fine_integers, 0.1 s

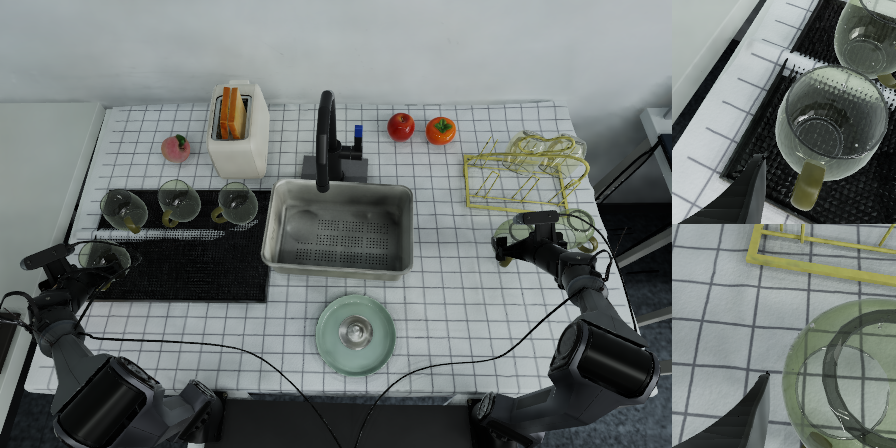R 383 -399 65, 61 8 -79, 11 -99 -1, 99. L 267 550 141, 60 30 -74, 45 -89 0, 100. Camera 9 -1 937, 42 3 -91, 3 -100 -2
38328,-39857,6478,-29236,-1619,-10023,9874,26690,54967,14130,-27118,-6460,-10501,9957

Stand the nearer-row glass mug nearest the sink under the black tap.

38958,-39928,7808,-29198,-1714,-10551,9964,26695,54933,14120,-27114,-6462,-10501,9980
